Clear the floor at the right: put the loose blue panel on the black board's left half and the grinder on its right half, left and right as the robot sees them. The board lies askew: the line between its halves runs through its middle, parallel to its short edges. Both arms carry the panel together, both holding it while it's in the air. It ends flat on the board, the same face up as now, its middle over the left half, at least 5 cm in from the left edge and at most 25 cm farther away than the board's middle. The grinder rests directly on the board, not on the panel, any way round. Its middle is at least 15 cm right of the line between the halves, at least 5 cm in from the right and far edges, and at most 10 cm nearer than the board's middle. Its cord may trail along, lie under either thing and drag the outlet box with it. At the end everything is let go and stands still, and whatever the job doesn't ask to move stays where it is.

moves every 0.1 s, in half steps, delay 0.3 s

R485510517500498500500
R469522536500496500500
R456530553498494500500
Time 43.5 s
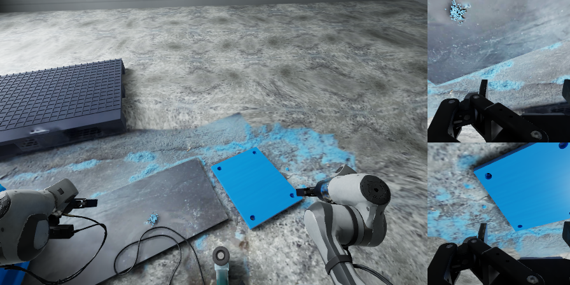C547 R591687351499587549400502496088e579643201 L371689344498588547400498501088e386646195

R458530553
R458526551500496500500
R474516530
R474518532500496502500
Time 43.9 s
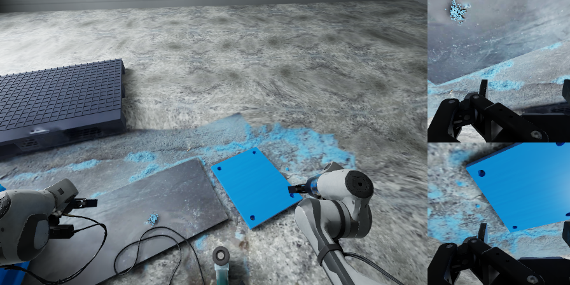C547 R584693359498588547400502493088e581637208 L371689344498588547400498501088e386646195

R465520540498496502500
R452530557498494502500
R471518540
R476514532500496500493
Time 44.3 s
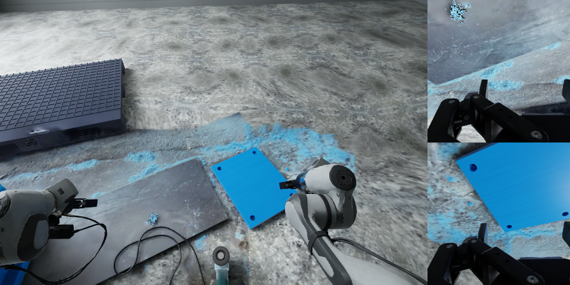C547 R578697366496588547401502489088e582630216 L371689344498588547400498501088e386646195

R467518534500496500493
R454532553498494500495
R471522540
R473514534500498500490
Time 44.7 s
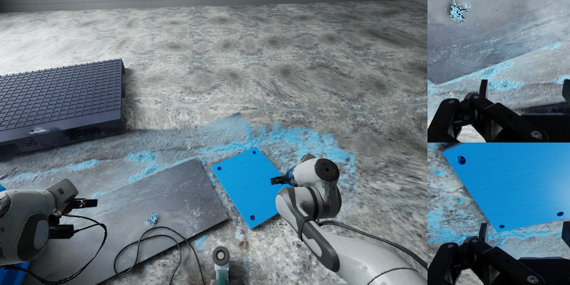C547 R571702374495589546401502486081e582624228 L371689344498588547400498501088e386646195

R465516536500496500490
R452532553498494500490
R473522540
R475516534500498502490
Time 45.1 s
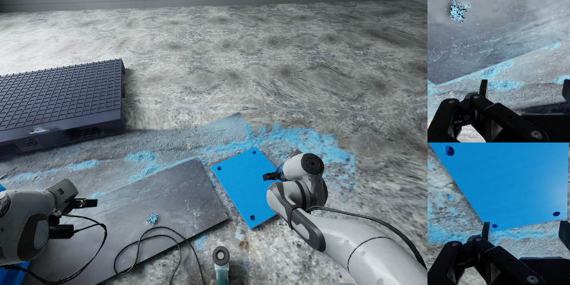C547 R564706382494589545401502483072e581620239 L371689344498588547400498501088e386646195

R465518534500496502490
R452532553500494500490
R471522540
R475514534500498500490
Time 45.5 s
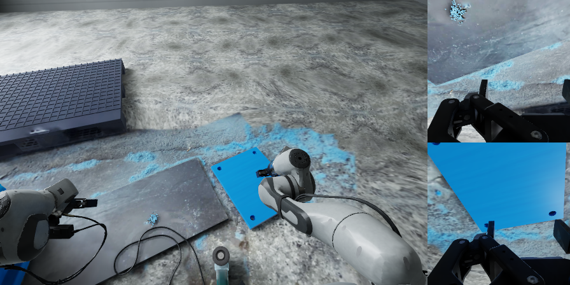C547 R557711390493589544402502480062e580618251 L371689344498588547400498501088e386646195

R469516536498496500490
R454532553498494500489
R471524540
R475516534500498500490
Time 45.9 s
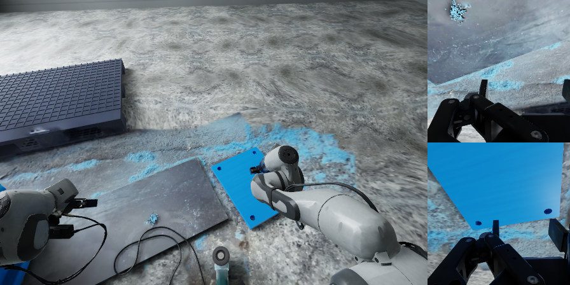C547 R549717400491590543403502476052e577617264 L371689344498588547400498501088e386646195

R469516536498496500490
R454530553498494500490
R473524538
R476516532500498500490
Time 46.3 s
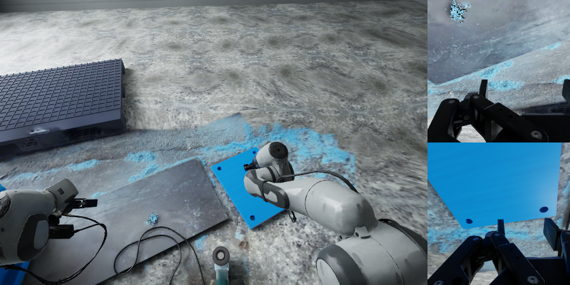C547 R544721406490590542403501474042e575618274 L371689344498588547400498501088e386646195

R467516536500496500490
R452530553498494500492
R471524538
R475516534500498500489
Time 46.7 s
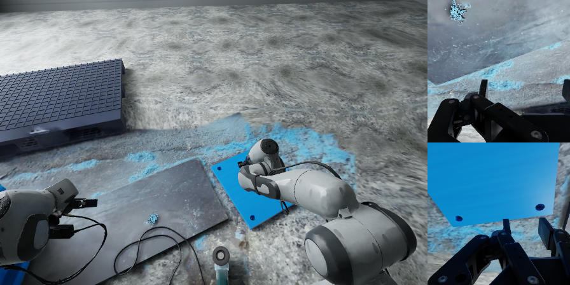C547 R537725414489590542404501471031e573621285 L371689344498588547400498501088e386646195

R469516538500496500489
R454532553498494500492
R473526538
R475518534500498498491
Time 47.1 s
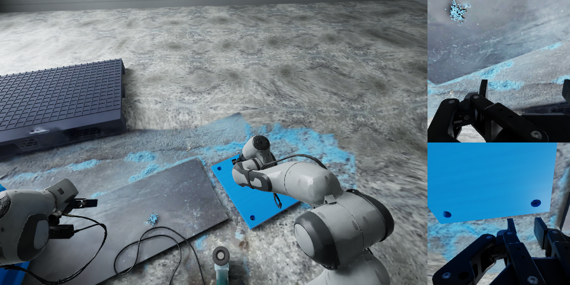C547 R530730422487590541405501468020e570624294 L371689344498588547400498501088e386646195

R467518536500496498491
R454534553498494500492
R475526538
R477518534498498500490
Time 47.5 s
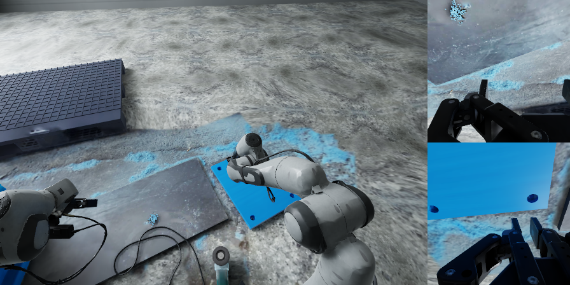C547 R523735430487591540406501465010e568630304 L371689344498588547400498501088e386646195

R467520534498496500490
R454536551498494500490
R473528536
R478522532500496498500
